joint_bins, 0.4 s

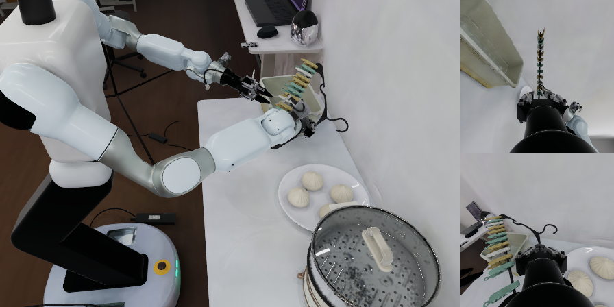R joints -9 80 -22 53 64 -30 1, 759 83 188, 64 59 -49, 47 -81 -35, 6. L joints 49 -35 2 -97 -124 8 0, 609 191 234, 81 -53 -24, 3 -38 92, 43. Camera 357 -862 974, 8 72 -69, 99 -11 0

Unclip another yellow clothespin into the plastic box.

128 128 128 128 128 128 128 0 106 106 138 148 138 133 121 115
